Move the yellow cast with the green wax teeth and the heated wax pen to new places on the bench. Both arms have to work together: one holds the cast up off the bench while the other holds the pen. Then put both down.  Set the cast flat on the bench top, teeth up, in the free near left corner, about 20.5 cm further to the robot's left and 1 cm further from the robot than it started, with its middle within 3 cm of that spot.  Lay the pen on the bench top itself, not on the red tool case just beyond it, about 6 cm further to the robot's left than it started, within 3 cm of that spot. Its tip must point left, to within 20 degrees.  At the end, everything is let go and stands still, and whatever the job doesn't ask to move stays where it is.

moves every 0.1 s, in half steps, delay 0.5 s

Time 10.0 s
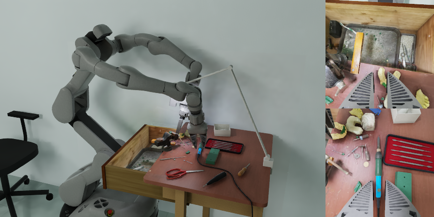C520 R552697636516595528597490478032e455603618 L523699683478597497518507598034e487574713

R497508499498500501495e503494503 L504504505501500497495
R499504496498500501490e504492501 L506500506502500499490
R504496501500500500490 L506500504502500499490
R504496501500500500490 L501502502502500499490
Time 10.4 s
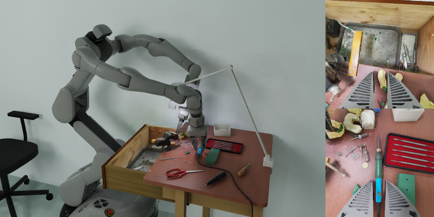C520 R552701637516595528597490478032e456605621 L522703682478597497518507598034e487576712

R498500501500500500491 L500500500500500500490
R497502499500500500492 L502500499500500500491
R499502496500500500493 L503500501500500500495
R501500496500500500495 L501500502500500500495
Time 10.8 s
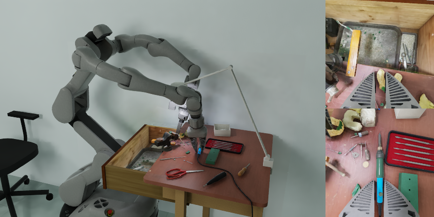C520 R552703637515595527597491478020e456605621 L522703683479598498518506598023e487576712

R498502501500500500505 L500500500500500500495
R498492501 L501488502500500500505
R499482498 L501476502
R501478497 L500472500
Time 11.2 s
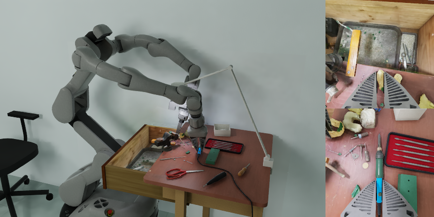C520 R552702637516595527597490478014e456604621 L522703683479598498518506598017e487576712

R502478499 L501472502
R503478501 L502472506
R501476504 L503470508
R501474502 L504470511
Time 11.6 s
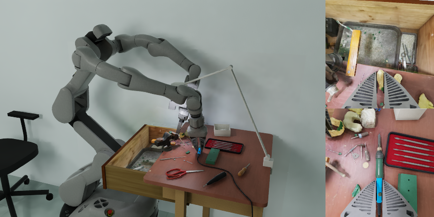C520 R552701637516595527597490478014e456604620 L522702683479598498518506598017e487575712

R501480502 L505478513
R503488501e506482498 L505488513
R503492503e506484500 L505492513
R510486503 L502492512
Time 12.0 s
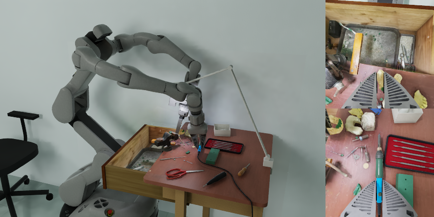C520 R552697637516595527597490478014e456601618 L523696684478598497518506598017e486571712

R508488504 L502494512
R503494503 L504494511
R503494503 L503494509
R501494504 L503496509
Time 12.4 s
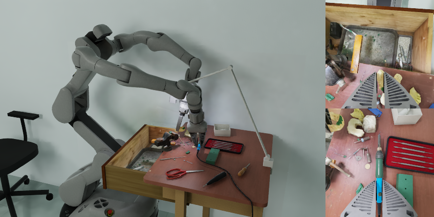C520 R551696637515595527597491478014e455599617 L523694686479598497518507598017e486568712

R501494502 L501496510
R503496501 L501496510
R502496499 L503496508
R503496501 L503496508
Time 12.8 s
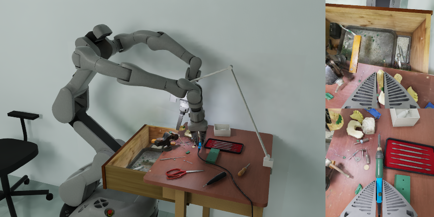C520 R552694638515595527597490478014e456598617 L524692687479598497518507598017e486567713

R501496502e504486501 L503496508
Re504484501 L503496508
R507490502 L501496508
R503494503 L501496508
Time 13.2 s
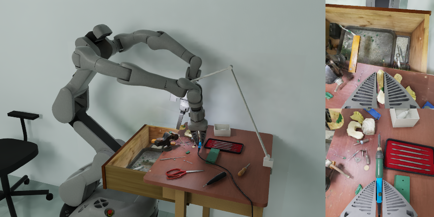C520 R553694638516595527597490478014e456598617 L524692688479598497518507598017e487566713

L503496508
L503496508
R498498501 L503496508
L502498506
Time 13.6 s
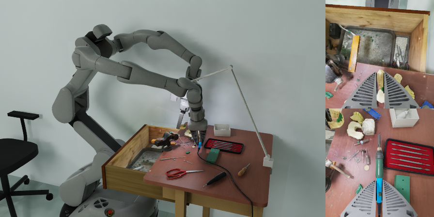C520 R553693638516595528597490478014e456596616 L524691689479598497518507598017e487566713

L500498506
L500500506
L501500504
hold
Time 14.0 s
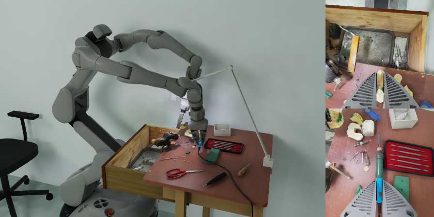C520 R553692638516595528597490478014e456596616 L525691690478598497518507598017e487565713

hold
hold
hold
hold
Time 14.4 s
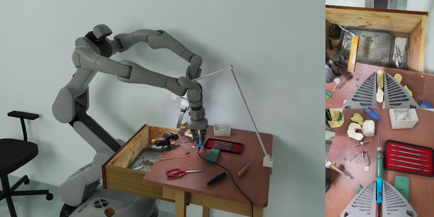C520 R553692638516595527597490478014e456595616 L525691690478598497518507598017e487565713

hold
R501500504 L504498511500504500500
R501500508 L508498523500508500500
R501500510500502500500 L509498525500510500500
R501498508 L504500518500508500500
R499498509500502500500 L503500516498508501500
R500498511500504500500 L505500520498510501500
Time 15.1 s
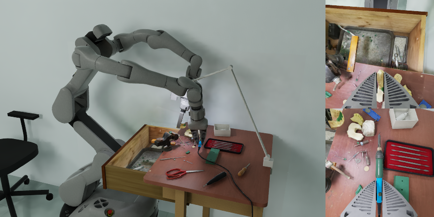C520 R553692639516595527597490478014e456595616 L525691691479598498519506598017e487565714

R501500508 L507498521498510501500
R501500508 L507498521498510501500
R501500510500502500500 L507498521498508501500
R500498513 L509498520498508501500e503508501
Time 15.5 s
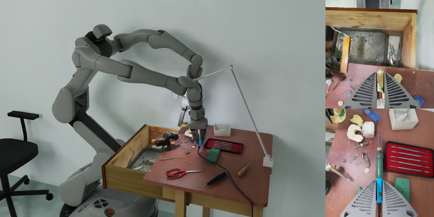C520 R553692641516595527597490477014e456595616 L527690697479598501526505596017e488565715

R501498510500502500500 L508498516498508501500e499512496
R501500510 L504502518500510500500
R502502512502502499500 L505504520500510500500
R502502512502504499500 L507504521498508501500
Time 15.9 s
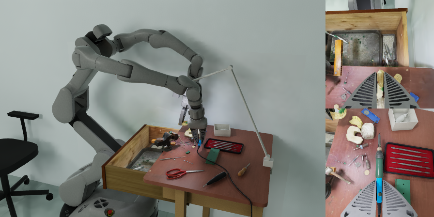C520 R553693642516595527596491475014e456594616 L529690702479598502532505595017e489564716

R500504511e503492501 L510502522498508501500e499508498
R500506511 L510502522498510501500e495510493
R503500509500502500500 L505504521500512500500
R503500509 L503504516498508501500
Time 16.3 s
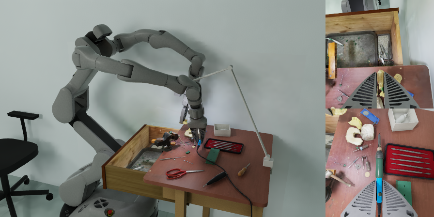C520 R553693644517595526596490474014e457594616 L531690708479598504539505592017e490565717

R501504508 L505504515498508501500
R501508508 L509506520498510501500e495510493
R499510509500502500500 L509508520498510501500e494512489
R499510509 L505510521500512500500
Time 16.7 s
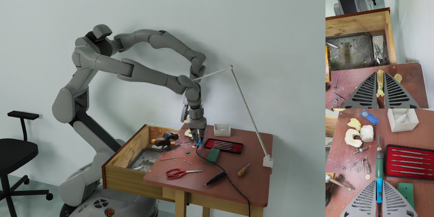C520 R552694646517595526596491472014e457593616 L533690713479598504544505590017e490565717

R499510509500504500500 L505510521500510500500
R499510509 L506508523500510500500
R498510507 L505506515498508501500
R498510507 L505512513498508501500
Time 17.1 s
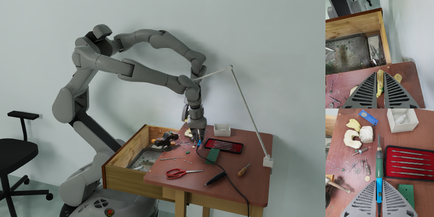C520 R553695647517595526595491471014e457594617 L535691718480598505550506587017e490565717

R499510504503502501500 L505516513498508501500e499512496
R499510504 L502520512498508501500e499514496
R499510504 L503518514500508500500
R500508506502502499500 L502516512498508501500
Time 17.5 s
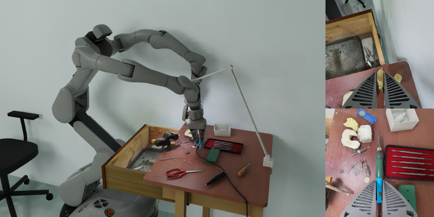C520 R553696648518595525595490469014e457594617 L536692723480598508556505583017e490566717

R500506506 L502516512498506501500
R498508505 L501514508500504500500
R499508503 L501512508500504500500
R499506503 L501512510500506500500
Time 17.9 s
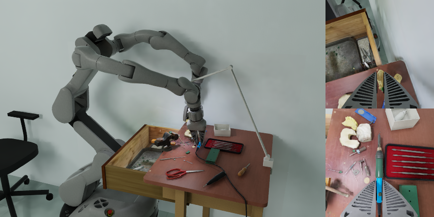C520 R553698648518595525594491468014e457596618 L538695727481598508560505580017e491567717

R499504503 L501512508
R499504503 L499508504
R499504504 L499508503
R499504504 L500510500
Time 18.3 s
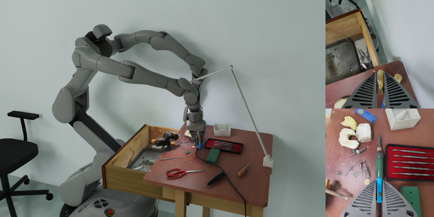C520 R553700648518595525594490467014e457596618 L539697729481598508563506578017e491568718

R501504502 L500512500
R501504502 L502510499
R501504502 L502508499
R499502504 L504508499
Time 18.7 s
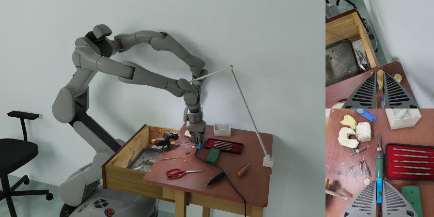C520 R553700648518595525594491467014e457597618 L539699731481598509564505576017e492568718

R499502504 L503508497
R499502503 L501508497
R501502502 L501508497
R501502502 L501508497
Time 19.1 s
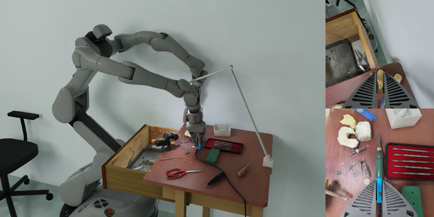C520 R553701648518595525594491467014e457597618 L539700731481598509564505576017e492570719

R500502500 L501508497
R500502500 L501506497
R500504500 L501508496
L502508495
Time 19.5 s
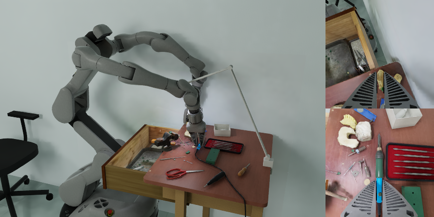C520 R553701649518595526594491467014e457597618 L539701732481598509565505576017e492570719

L502508495
L501506496
R502502499 L501506496
L501504496
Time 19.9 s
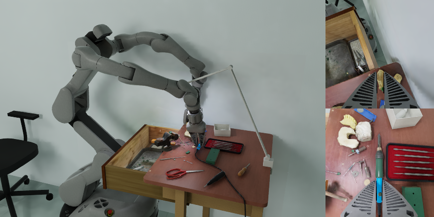C520 R553702649518595526594491467014e457598619 L539702732481598510565505576017e492571719

L500504494
L500502494
L500502494
L501502496
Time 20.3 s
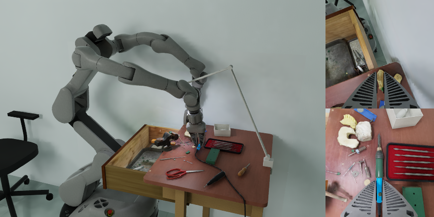C520 R553702649518595526594491467014e457598619 L539703732481598510565505576017e493572719

hold
hold
hold
R500500500500502500514 L500500500500502500514
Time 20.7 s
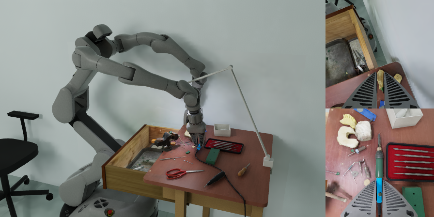C520 R553702649518595526594491467014e457598619 L539703732481598509565505576017e493572719

R500500500500502500513 L500500500500502500514
R497500499500500500509 L500500500500500500510
hold
hold
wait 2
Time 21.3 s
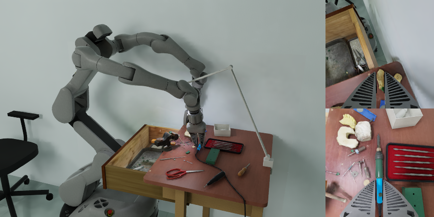C520 R553702649519595526594491467021e457598619 L540704731481598509565506576025e493572719

R499490496 L500488500
R498480494 L504478499
R495472491 L508470497
R493470492 L508470497
R492470490 L510468499
R493472492 L510468499
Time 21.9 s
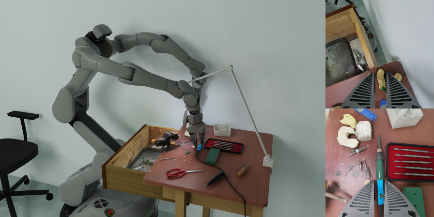C520 R553702649519595526594491467025e457598618 L540703731481598509565506576030e493572719

R493472492501502502538 L510468499500502500534
R493472492501502502538 L510468499500502500534
R493470492500500500521 L512468498500500500518
R493474492 L510472499
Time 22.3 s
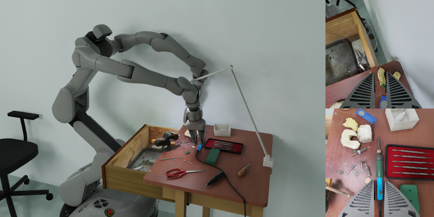C520 R552696648519595526594490467025e456594615 L540698731481598509564506576030e492569719

R494486496 L508484499
R495496498 L507492502
L505496502
L503498503
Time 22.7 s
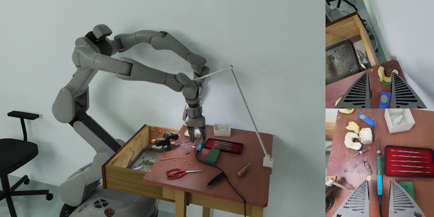C520 R551691646519595526594490467061e455591613 L541693730480598508565507576061e492567719

hold
hold
hold
hold
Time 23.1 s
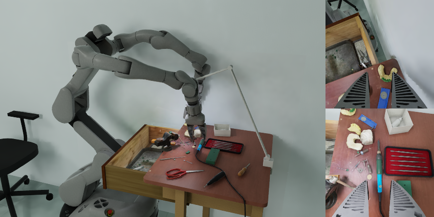C520 R551689645519595526594490467062e454589612 L542690730480598508565507576062e492567719

hold
hold
hold
hold
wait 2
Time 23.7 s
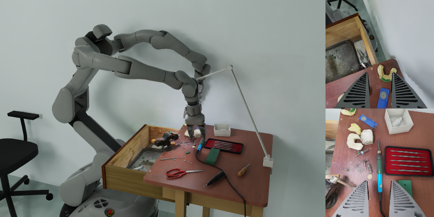C520 R550689645519595526594490467062e454589611 L542690730480598509565506576062e492567719

hold
hold
hold
hold
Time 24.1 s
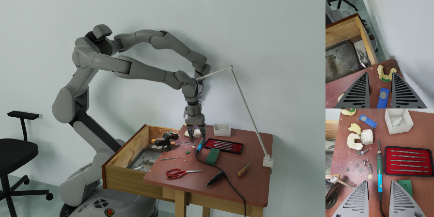C520 R550689645519595526594490467062e454589611 L542690730480598509565506576062e492567719

hold
hold
hold
hold
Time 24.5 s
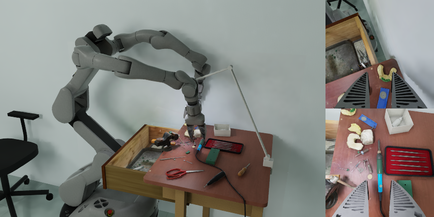C520 R550689645519595526594490467062e454589611 L542690730480598509565506576062e492567719

done
